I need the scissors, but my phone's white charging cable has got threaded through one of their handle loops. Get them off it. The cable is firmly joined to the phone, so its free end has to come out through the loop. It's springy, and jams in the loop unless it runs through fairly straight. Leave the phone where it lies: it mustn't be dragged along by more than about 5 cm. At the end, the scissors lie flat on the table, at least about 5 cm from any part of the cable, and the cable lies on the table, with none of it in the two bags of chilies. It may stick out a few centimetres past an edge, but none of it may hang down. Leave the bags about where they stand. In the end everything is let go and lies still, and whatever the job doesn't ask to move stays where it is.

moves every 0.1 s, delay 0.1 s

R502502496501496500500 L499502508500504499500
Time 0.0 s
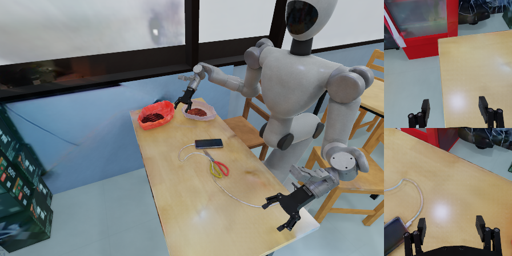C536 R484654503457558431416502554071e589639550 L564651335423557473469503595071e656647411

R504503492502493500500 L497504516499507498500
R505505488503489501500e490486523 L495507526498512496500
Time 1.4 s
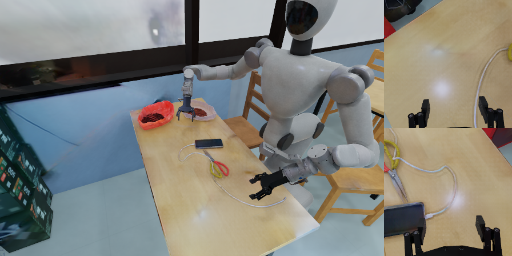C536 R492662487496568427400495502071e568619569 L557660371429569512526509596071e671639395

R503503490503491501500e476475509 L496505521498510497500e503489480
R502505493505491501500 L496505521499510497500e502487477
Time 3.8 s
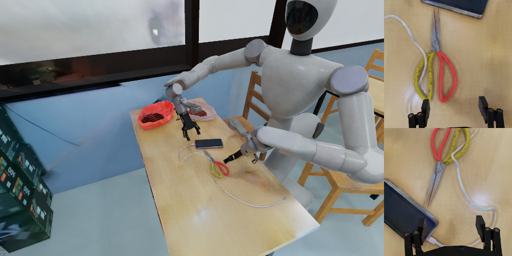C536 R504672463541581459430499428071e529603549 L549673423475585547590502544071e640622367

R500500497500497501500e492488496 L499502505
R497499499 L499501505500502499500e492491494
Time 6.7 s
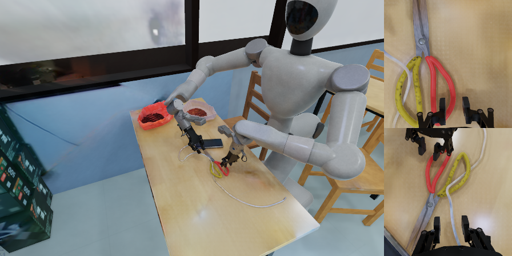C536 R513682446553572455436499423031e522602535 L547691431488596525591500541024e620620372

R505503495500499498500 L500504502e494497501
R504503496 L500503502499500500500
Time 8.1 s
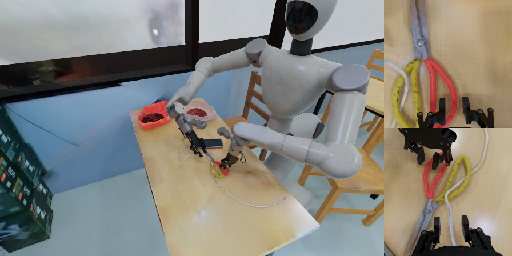C536 R516685443554571456436500423031e521603532 L546695431488596524591501541024e619620373

R502505498 L500504500
R502506498e497495495 L500505500
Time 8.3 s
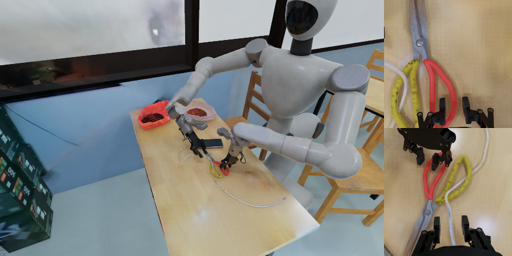C536 R516686443554571456436500423031e521603531 L546695432488596524591501541024e619621373

R503506499e497495495 L501505500
R499502499 L501503500
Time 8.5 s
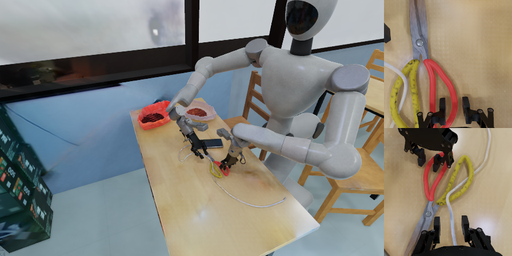C536 R517688443555571456436501423031e521603530 L546696431488596524591501541024e619621373

R500501498 L501503500
R501503498 L500504500
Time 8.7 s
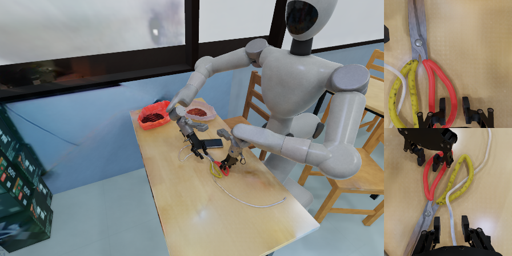C536 R517688442554571456436501423031e521602530 L546697431488596524591501541024e619621374

R501503498499500500470 L501503500500500499476
R501502499499500500470 L501501500500500499476
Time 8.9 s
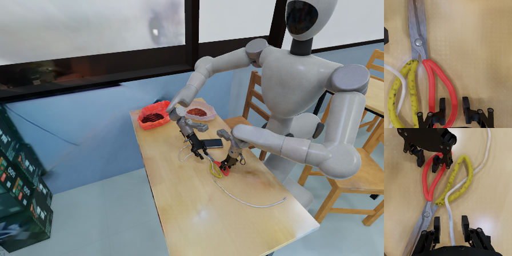C536 R517689442554571455436500423025e521602530 L546698431489596524591501541019e619621374

R500501500500500500482 L500500500500500500487
L500500500500500500491
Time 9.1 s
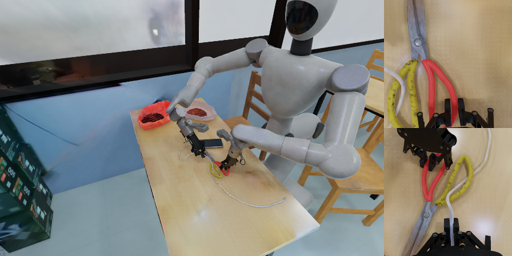C536 R518689442554571455436500423004e521603530 L547698431489596524591500541010e619621374

L500500500500500500491
L500500500500500500491
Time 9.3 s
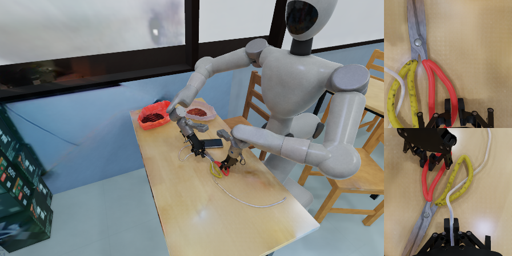C536 R518689442554571455436500423004e521602530 L547698431489596524591500541010e619621374

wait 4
R498495503500502500497 L498496500499497503491
R497490506500503500497 L497492500499494506491
R495487507500504500497 L493492496498490507491
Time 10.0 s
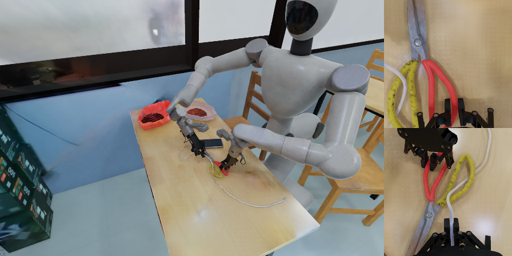C536 R518688443554571455436500423004e521602531 L546697431485596522590503544010e620622374

R494486506500504500497 L488496491497486507491
R491486511499505500497 L486497489496484508491
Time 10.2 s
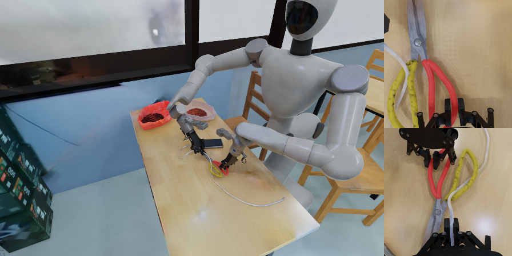C536 R517686444553571454434501425004e521600534 L544696430479596519585509551010e623624375

R488486516499507500497 L486498489496483508491
R487488519500508500497 L487498491497484507491
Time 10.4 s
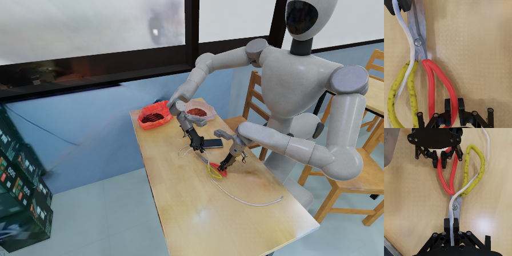C536 R515683446551571451431500428004e522599537 L541695427471595512578516561010e626628377

R489490516500506500497 L488498493497487506491
R492492512500504501497 L491499495498490505491
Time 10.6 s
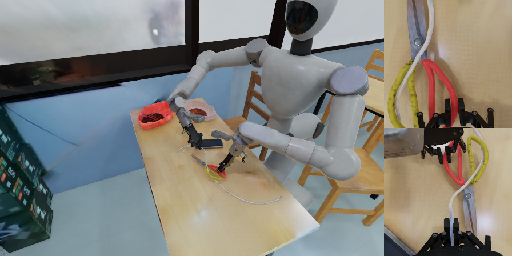C536 R513681450549571449427500431004e523597541 L537695424465593505570523568010e629632382

R494494508500503501497 L495500500500490503491e517530545
R496495506500503500497 L496501500500490503491
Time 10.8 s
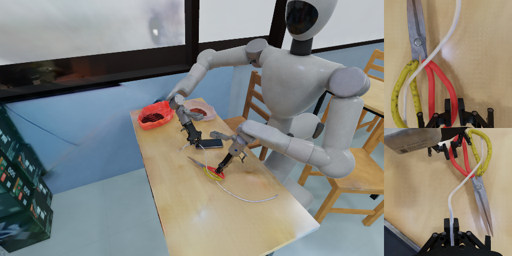C536 R511680452547571448426500433004e523596544 L535694422461592500564527572010e632638389

R496497504 L495501499500492503491
R497497504500502500497 L496501498500494502491
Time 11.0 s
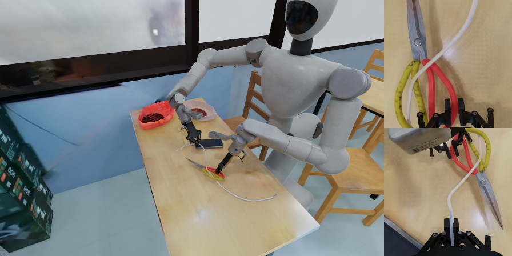C536 R511679453546571447425500434004e524595545 L534694422459591497559529576010e634642396

R498498502 L497500497500496502491
R497498503 L498500499500497501491
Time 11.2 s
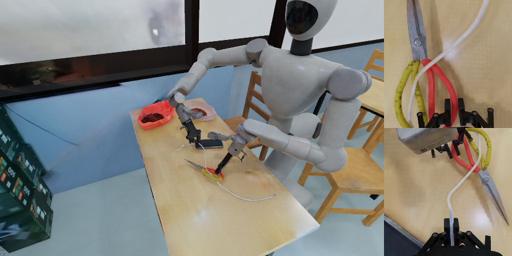C536 R510679454546571447424500435004e524595546 L533694421458590495555530578010e635644400

R497497503499502500497 L497499498499497501491
R496497504e500493504 L497499498499497502491e503506518
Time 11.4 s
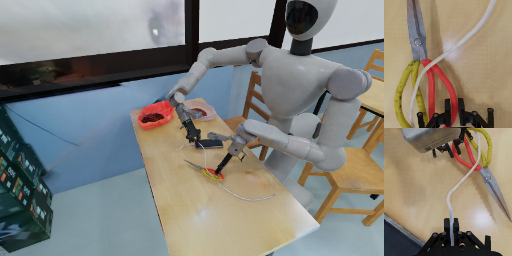C536 R510679454545571446424500436004e524594546 L533694420457590494554531578010e635644402

R497498505500502500497e500493503 L498500498500496502491e505506519
R497497504 L499501501501497501491
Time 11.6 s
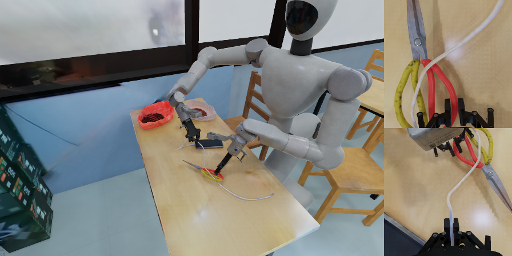C536 R509678455545571446423500437004e524593547 L532694420456589492551533579010e636645405

R498497501
hold
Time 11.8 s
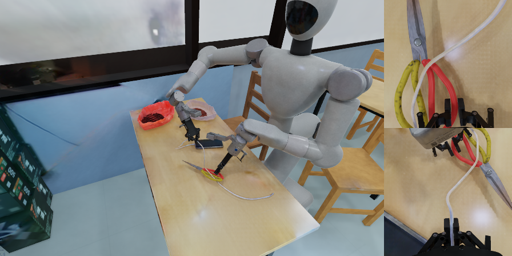C536 R509678456544571445422500437004e524593547 L532694420456589492550532580010e637646407

hold
hold
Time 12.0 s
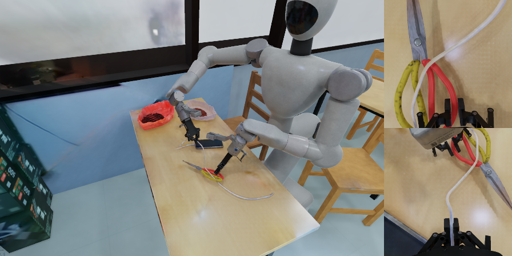C536 R509678456544571445422500437004e524593547 L532694420455589492550532580010e637646407

R494500503500502500497 L499499491498497501491
R489501506 L499499482497494502491
R483501510500503500497 L500500474495492503491
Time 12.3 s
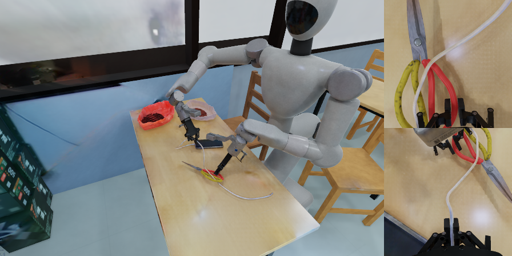C536 R508678456544571445422500438004e524592547 L531694417455588489547535581010e637646407

R481501510500504500497 L500500470494491504491e510505520
R479502511500504500497 L500501468494490504491e509505525
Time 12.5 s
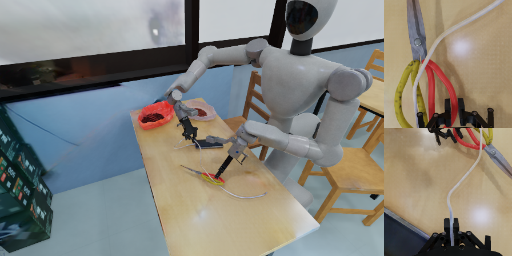C536 R504678458543571444420500440004e524592547 L531693411453586482541540582010e638647410

R478502513500504500497 L501503468495489504491
R486502508 L501502479497493502491
